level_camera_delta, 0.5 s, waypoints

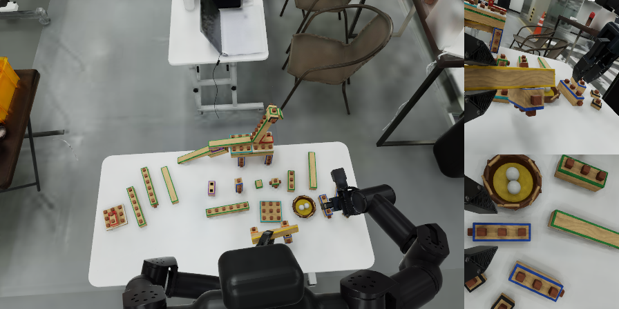R 396 1382 448, -6 97 25, 98 1 22, 44. L 135 1354 309, 46 39 80, 19 83 -52, 31. Camera 1464, -1 89 45, 100 1 0

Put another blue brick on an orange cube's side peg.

R499557515500500499499 L501499500500500500469
